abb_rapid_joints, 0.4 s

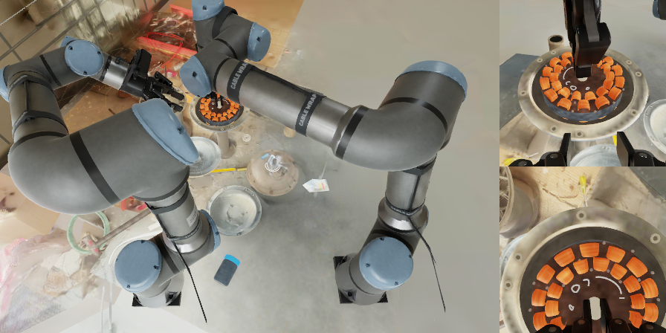R joints -36 -109 -75 -86 90 43, 482 123 273, 0 0 -100, 17 -98 1, 12. L joints -57 -92 -102 -111 48 136, 471 243 281, 0 -79 -61, -100 -1 0, 45. Camera -181 44 973, 52 -2 -85, -1 -100 1
T_ROB_R: MoveAbsJ [-36.3,-109.3,-75.3,-85.5,90.0,43.3], vmax, fine, tool0;
T_ROB_R: g_MoveTo 12.2;
T_ROB_L: MoveAbsJ [-56.7,-91.5,-102.5,-111.1,48.5,136.4], vmax, fine, tool0;
T_ROB_L: g_MoveTo 45.1;

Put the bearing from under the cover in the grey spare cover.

T_ROB_R: MoveAbsJ [-36.3,-109.2,-75.7,-85.2,90.3,43.2], vmax, fine, tool0;
T_ROB_R: g_MoveTo 47.0;
T_ROB_L: g_MoveTo 44.6;
